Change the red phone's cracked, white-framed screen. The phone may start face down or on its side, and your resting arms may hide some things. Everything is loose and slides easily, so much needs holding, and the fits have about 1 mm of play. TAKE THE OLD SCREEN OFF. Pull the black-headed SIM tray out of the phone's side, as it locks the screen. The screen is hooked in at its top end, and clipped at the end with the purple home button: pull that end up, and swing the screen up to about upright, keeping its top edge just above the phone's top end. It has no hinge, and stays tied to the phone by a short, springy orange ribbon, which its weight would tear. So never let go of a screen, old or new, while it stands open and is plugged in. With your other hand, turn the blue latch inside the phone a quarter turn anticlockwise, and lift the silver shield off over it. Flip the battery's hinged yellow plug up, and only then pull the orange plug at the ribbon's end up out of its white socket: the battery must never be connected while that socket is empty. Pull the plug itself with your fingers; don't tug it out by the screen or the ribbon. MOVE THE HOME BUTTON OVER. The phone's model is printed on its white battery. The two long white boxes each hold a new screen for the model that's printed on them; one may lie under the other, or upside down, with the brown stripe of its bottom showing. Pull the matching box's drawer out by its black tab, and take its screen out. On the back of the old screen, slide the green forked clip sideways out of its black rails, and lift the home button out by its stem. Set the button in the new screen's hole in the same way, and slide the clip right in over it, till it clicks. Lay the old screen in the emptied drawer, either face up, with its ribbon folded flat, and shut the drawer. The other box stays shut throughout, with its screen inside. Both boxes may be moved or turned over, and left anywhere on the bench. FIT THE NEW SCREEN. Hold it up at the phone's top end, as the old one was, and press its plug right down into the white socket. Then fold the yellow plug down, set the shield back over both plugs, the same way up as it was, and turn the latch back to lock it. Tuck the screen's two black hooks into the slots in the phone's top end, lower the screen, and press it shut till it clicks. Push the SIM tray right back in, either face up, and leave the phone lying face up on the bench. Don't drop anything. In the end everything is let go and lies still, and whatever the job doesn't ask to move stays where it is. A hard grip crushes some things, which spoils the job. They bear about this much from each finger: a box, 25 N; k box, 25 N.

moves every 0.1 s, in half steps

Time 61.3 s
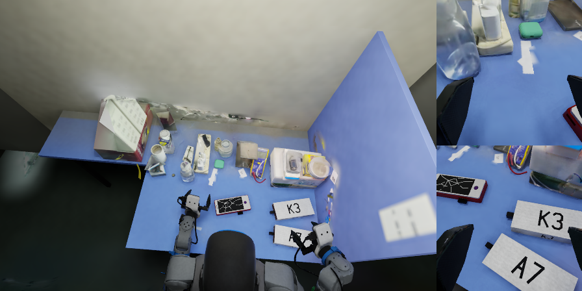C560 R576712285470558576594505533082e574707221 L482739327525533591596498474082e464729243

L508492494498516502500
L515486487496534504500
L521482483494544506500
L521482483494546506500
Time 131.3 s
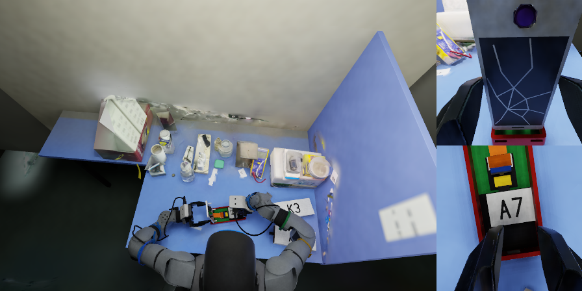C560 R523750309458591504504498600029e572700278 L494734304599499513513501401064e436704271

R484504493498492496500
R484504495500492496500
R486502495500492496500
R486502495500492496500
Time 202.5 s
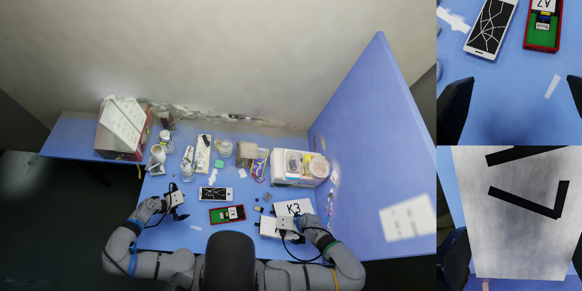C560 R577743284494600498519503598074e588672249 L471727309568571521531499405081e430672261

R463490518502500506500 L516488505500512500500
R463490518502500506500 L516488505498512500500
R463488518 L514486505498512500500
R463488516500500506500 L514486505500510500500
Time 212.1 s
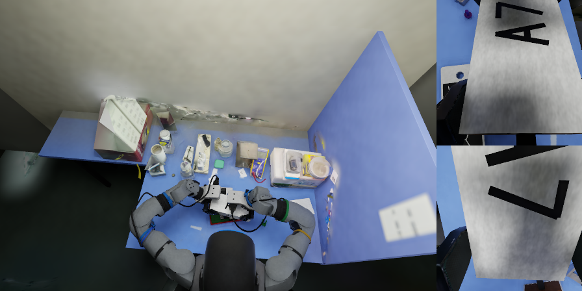C560 R526731304475597495518510598074e569686286 L504726309570569480483490402074e441682286

hold
R502502500500502500514
R502500500500502500507
R502502500500502498505
hold
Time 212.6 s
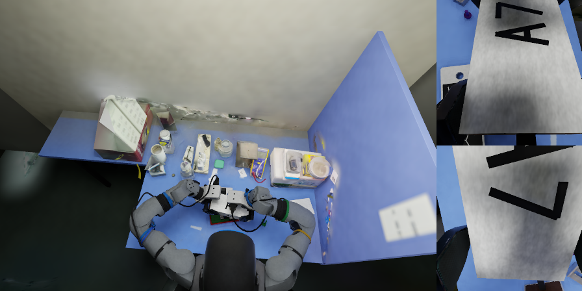C560 R526731304474596494518511598080e569686286 L504726309570569480483489402074e441682286

hold
hold
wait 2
R506476502
R512452503
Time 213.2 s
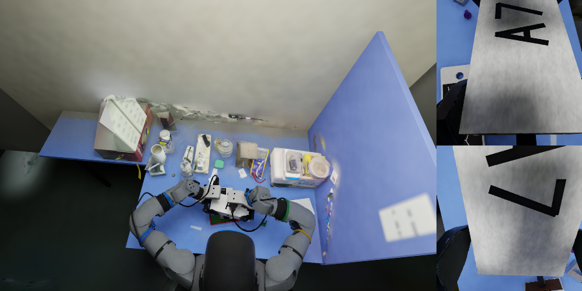C560 R526729304475597495519510598081e569684286 L504726309570569480483490402074e441682286

R518434503
R518434501
R512458499
R504482498
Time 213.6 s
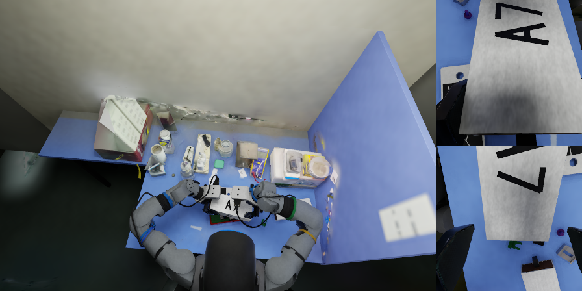C560 R529719304475597495518510598081e571676285 L504726309570569480483490402074e441682286

hold
hold
hold
hold
R506500500502502504500 L492506492502500498500
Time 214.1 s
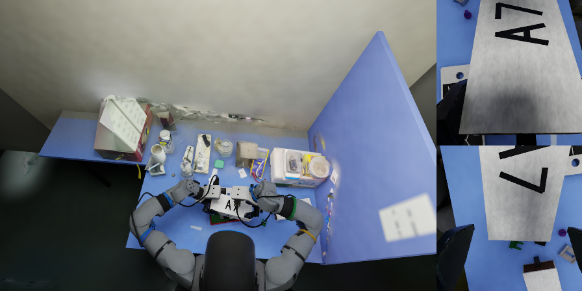C560 R529719304475597494518511598081e571676285 L504726309570569481483490402074e441683286

R512504499504504506500 L483512487
R514504499506506510500 L479516481502500496500
R510502500506504510500 L479518479500500494500
R510502500506504510500 L477520479
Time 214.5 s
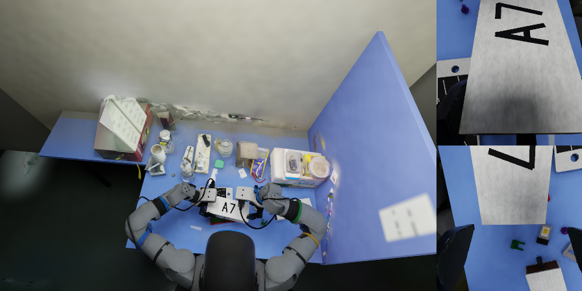C560 R532720304471596496522510597081e575678282 L500728306572567482483492402074e438683283

R512502499506504510500 L477520479500500494500
R512502499508506510500 L477518479
R510500500508504508500 L479516481500500496500
R508500500506504508500e519498477 L481516481500500496500
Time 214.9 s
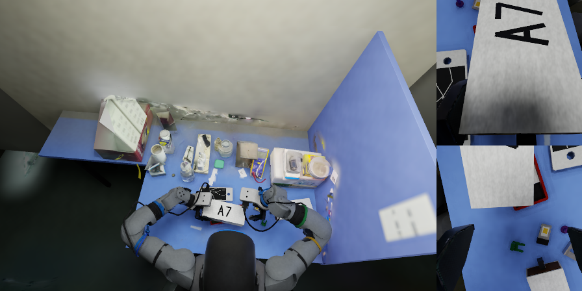C560 R534721303466594501524508597081e578681278 L496731304574565483484493402074e435683279

R512500499506506508500e519496475 L479518479500498494500
R512504495504506510500 L477520477
R512506497504506510500 L475520477500500494500
R512502499506504510500 L477520477
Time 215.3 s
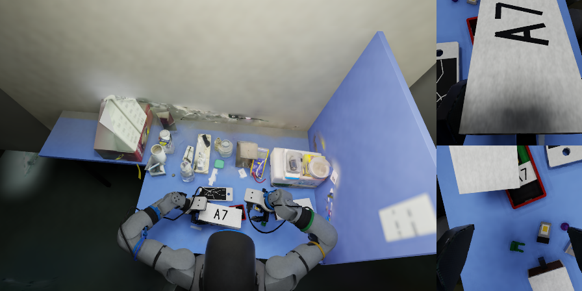C560 R536722303462592504528507596081e581681273 L493733301576563484484494401074e433683276

R512502499508504510500 L475520477500498496500
R512502499508504510500 L475520477500498496500
R510500500508504508500 L477518479
R510498502508504508500 L479516479498500494500
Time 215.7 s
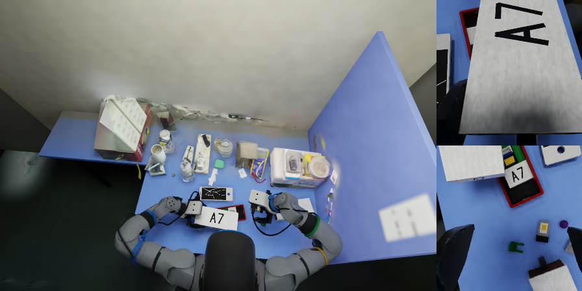C560 R539723302458590509531505595081e584682268 L489736298577561485484496401074e432683273

R512500499506506508500 L475518479498498496500
R514502499506506508500 L473522477498496496500
R514502499506506508500 L473522477500498496500
R512502499508504510500 L473520475498498496500
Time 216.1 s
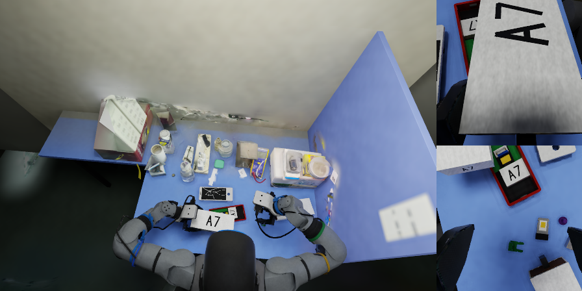C560 R541724302455588513535504594081e586683263 L485739296579559486485497401074e431684271

R512500499508504510500 L473520475498498496500
R512500501508506510500 L471520475498496496500
R510498502508504508500 L475520477
R512500501506504508500 L475518477498498496500
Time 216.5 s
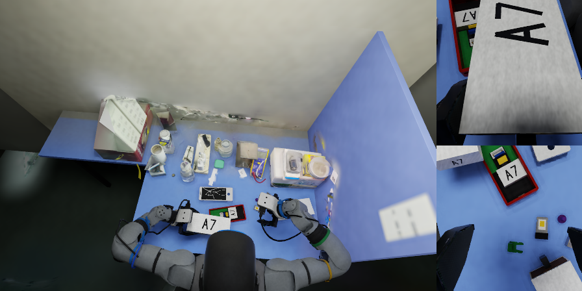C560 R543725301451585517537503593081e588684258 L481741293581557488486498401074e430684269

R514500501508506508500 L475520475
R514500499506506508500 L471522473498498496500
R514498499508506508500 L473522471498498496500
R514498501508506508500 L473522471496498494500
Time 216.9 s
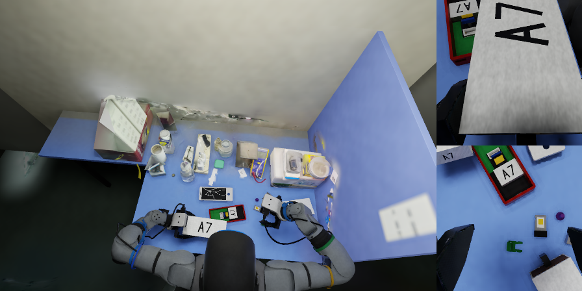C560 R546726301448582521541502591081e589683253 L477744290583555489487500401074e430686268

R514500501508506508500 L473522471496498494500
R514498501508506510500 L473522471496498496500
R512498501506504508500 L475518475496496496500
R514498501508506508500 L477518475
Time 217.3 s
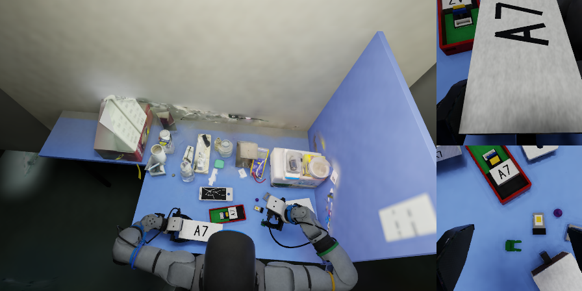C560 R548727301444579526544502590081e589684248 L473747287584553489487501401074e430688267

R514500501508506506500 L479520477496496496500
R516502499506506506500 L479522477496496498500
R514498503508504506500 L481522479
R514500501506504506500 L481520479496496498500
